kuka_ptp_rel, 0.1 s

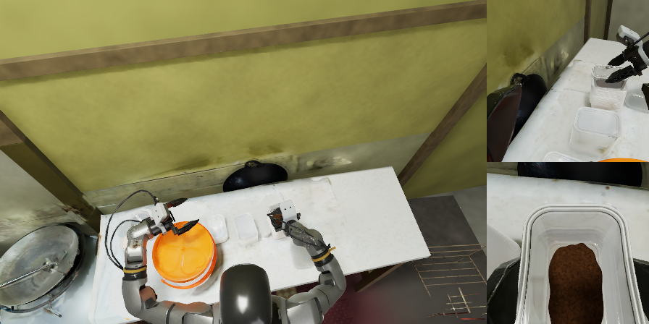R joints -33 -44 9 -15 75 64 -27, 362 -145 149, 73 22 -65, 27 -96 -3, 70. L joints -37 74 4 6 -62 33 -65, 320 167 331, 46 -88 -10, -89 -46 -2, 81. Camera -100 7 1187, 57 -2 -82, -7 -100 -2

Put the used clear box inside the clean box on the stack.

R: PTP_REL {A1 -0.08, A2 0.04, A3 0.00, A4 0.00, A5 0.08, A6 0.06, A7 -0.11}
R: GRIP(67.8)
L: GRIP(81.8)
